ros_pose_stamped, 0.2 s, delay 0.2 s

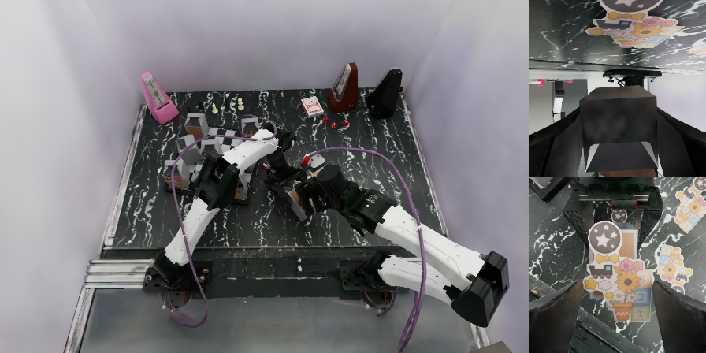R 211 -112 168, 61 42 -67, 56 -83 -1, 72. L 250 -78 70, -54 -37 -76, 55 -84 1, 62. Camera -157 -3 956, 48 3 -88, 0 -100 -3
right_pose: {position: {x: 0.2110, y: -0.1121, z: 0.1680}, orientation: {x: -0.874, y: -0.264, z: -0.389, w: 0.123}}
right_gripper: {position: 0.0717}
left_pose: {position: {x: 0.2497, y: -0.0780, z: 0.0696}, orientation: {x: 0.899, y: 0.266, z: -0.331, w: 0.105}}
left_gripper: {position: 0.0623}

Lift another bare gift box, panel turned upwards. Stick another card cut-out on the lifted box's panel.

right_pose: {position: {x: 0.2286, y: -0.0942, z: 0.1480}, orientation: {x: -0.892, y: -0.274, z: -0.346, w: 0.099}}
right_gripper: {position: 0.0682}
left_gripper: {position: 0.0585}
